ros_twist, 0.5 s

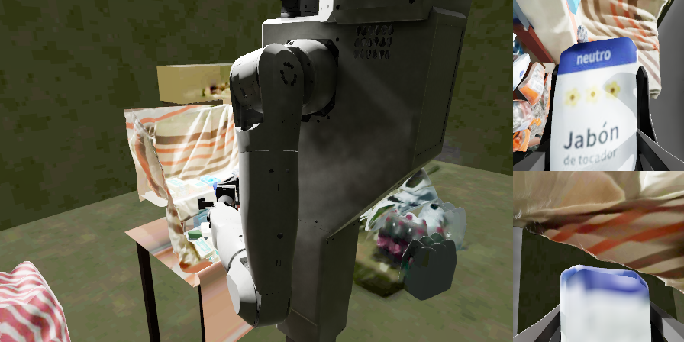R 491 -50 121, 57 82 -3, -7 1 -100, 61. L 443 -53 124, 65 -75 -6, 8 -2 100, 57. Base. Head 0 54. Camera -455 701 644, 66 -67 -34, -71 -71 0

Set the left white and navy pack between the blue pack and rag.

right_twist: {linear: {x: 0.008, y: -0.009, z: -0.011}, angular: {x: -0.05, y: 0.00, z: -0.04}}
right_gripper: {position: 0.020}
left_twist: {linear: {x: -0.003, y: -0.002, z: -0.003}, angular: {x: 0.00, y: 0.01, z: -0.02}}
left_gripper: {position: 0.080}
cmd_vel: {linear: {x: 0.000, y: 0.000}, angular: {z: 0.000}}
head: {pan: 0.00, tilt: 0.00}
